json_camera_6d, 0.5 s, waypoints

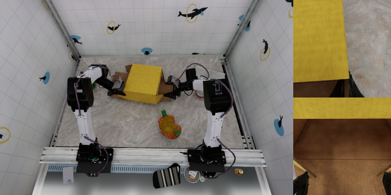R 131 -55 1063, -85 10 52, 20 -84 50, 91. L -143 -22 1020, 75 49 44, -26 84 -47, 3. Camera 946, -3 -50 -87
{"right": {"position": [0.131, -0.055, 1.063], "rotation": [-0.486, -0.530, -0.695, 0.202, -0.842, 0.500], "gripper": 0.091}, "left": {"position": [-0.143, -0.022, 1.020], "rotation": [0.601, -0.241, -0.762, -0.265, 0.839, -0.475], "gripper": 0.003}}

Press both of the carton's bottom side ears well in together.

{"right": {"position": [0.116, -0.059, 1.065], "rotation": [-0.493, -0.531, -0.689, 0.210, -0.841, 0.498], "gripper": 0.092}, "left": {"position": [-0.141, -0.021, 1.019], "rotation": [0.595, -0.243, -0.766, -0.269, 0.838, -0.474], "gripper": 0.000}}
